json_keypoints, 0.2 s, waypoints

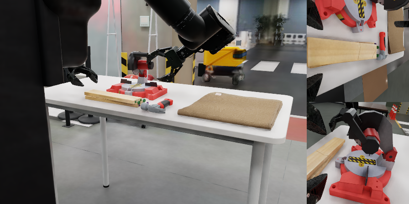R 430 -70 130, -1 85 -53, 22 -51 -83, 79. L 348 198 54, -7 -81 -58, -100 8 0, 86. Camera -664 -673 349, 85 46 -27, 47 -88 0
{"right": {"points": [431.1, -171.7, 193.2, 418.9, -44.4, 171.2, 440.5, -94.9, 89.0]}, "left": {"points": [356.3, 295.6, 122.8, 295.4, 202.3, 53.8, 400.6, 193.6, 53.3]}}

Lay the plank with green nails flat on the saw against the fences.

{"right": {"points": [418.8, -167.3, 189.3, 393.5, -42.5, 159.0, 433.2, -97.5, 79.5]}, "left": {"points": [356.3, 295.9, 123.0, 295.1, 202.6, 54.0, 400.8, 193.9, 53.5]}}
